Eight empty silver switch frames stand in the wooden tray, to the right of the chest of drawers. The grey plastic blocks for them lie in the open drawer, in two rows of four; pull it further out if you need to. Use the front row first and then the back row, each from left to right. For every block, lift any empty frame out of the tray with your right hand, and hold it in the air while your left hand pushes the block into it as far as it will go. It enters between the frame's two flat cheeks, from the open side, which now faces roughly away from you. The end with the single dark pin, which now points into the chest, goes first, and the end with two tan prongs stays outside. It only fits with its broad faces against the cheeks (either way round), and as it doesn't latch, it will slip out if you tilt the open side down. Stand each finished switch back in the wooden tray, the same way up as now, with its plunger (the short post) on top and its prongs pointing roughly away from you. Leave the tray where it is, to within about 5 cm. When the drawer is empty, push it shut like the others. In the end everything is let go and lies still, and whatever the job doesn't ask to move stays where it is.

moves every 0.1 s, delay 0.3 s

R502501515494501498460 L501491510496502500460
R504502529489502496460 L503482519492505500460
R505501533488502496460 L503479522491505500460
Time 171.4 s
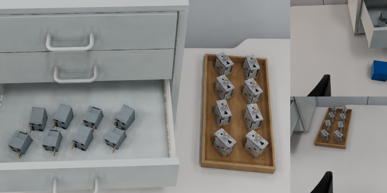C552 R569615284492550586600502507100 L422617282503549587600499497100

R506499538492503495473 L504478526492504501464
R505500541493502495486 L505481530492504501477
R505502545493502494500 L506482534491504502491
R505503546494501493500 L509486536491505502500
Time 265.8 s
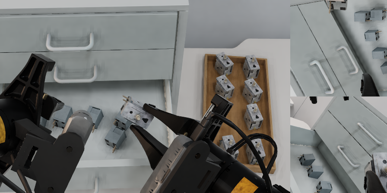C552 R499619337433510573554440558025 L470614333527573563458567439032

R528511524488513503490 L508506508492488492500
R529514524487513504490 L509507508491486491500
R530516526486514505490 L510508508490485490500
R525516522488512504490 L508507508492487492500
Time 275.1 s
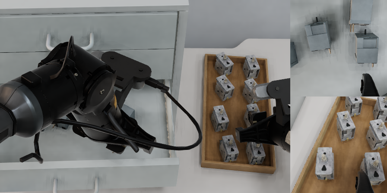C552 R554669372485563576598500519041 L487649346511597521587501451033

R500495500
R500495500
R500495500
R500496500
R500498499
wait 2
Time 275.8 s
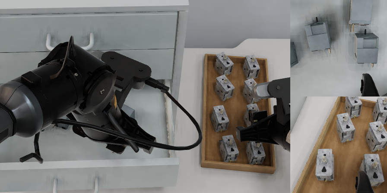C552 R554668372485563576598500519041 L487649346511597521587501451033

hold
hold
R499508506498500500500 L499506503498501501500
R498514510496500499500 L498512506497501501500
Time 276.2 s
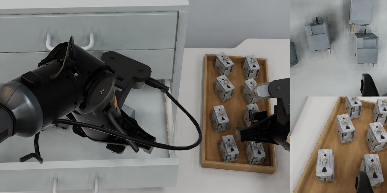C552 R554667372485562577598500519041 L487649346511597521587501451033

R498517511495500499500 L497514506497501501500
R499519509494500499500 L497514503497501502500
R499519506495499499500 L498511502497501502500
R499517505496499499500 L499509502498502501500
R499514504 L498507501
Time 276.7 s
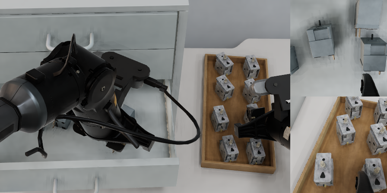C552 R554670375485564576598500519041 L487652348510598519588500452033

R499513504 L498507500498502501500
R499513504 L498508501
R499513504 L499508501498501501500
R499513504 L499508501
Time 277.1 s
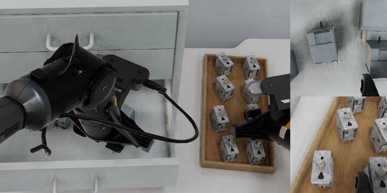C552 R553673376485566574598500520041 L486655349509598517588500452033

R500509503 L499505501
R500506503 L500503500
R500503503
R500503503
